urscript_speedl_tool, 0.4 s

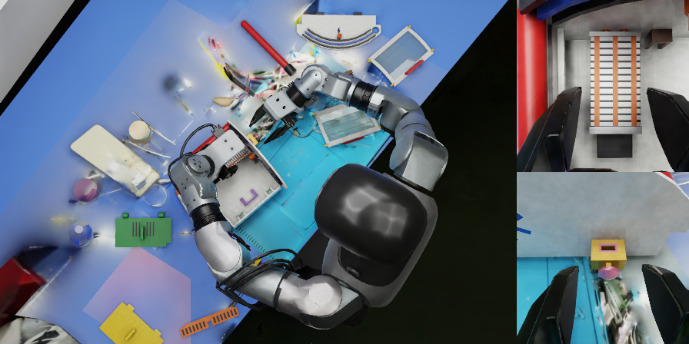R 5 1161 302, -68 49 -55, -63 -1 78, 44. L -68 1160 240, 40 85 33, 61 2 -79, 47. Camera 1206, 0 98 18, 100 0 0

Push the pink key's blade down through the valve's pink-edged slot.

speedl(in_tool([0.000, 0.000, 0.000, 0.00, 0.00, 0.00]), a=5) # right
rq_move(116) # right
speedl(in_tool([-0.010, 0.017, -0.083, 0.02, 0.07, -0.05]), a=5) # left
rq_move(107) # left
